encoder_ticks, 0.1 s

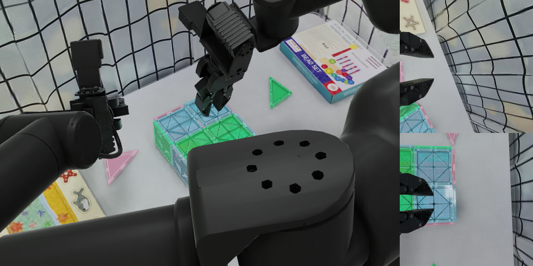R joints -79 -27 100 -91 -147 15 -68, 469 -43 99, 22 0 -98, -3 -100 0, 25. L joints -79 61 -103 -111 90 15 27, 542 169 160, 69 -32 -64, -42 -91 0, 40. Camera -108 381 872, 53 -36 -77, -56 -83 0
1149,1736,3182,1008,376,2221,1276,25,1150,2746,871,785,3077,2215,2359,40

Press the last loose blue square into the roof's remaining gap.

1146,1736,3180,1009,375,2223,1276,24,1150,2746,871,785,3077,2215,2359,40
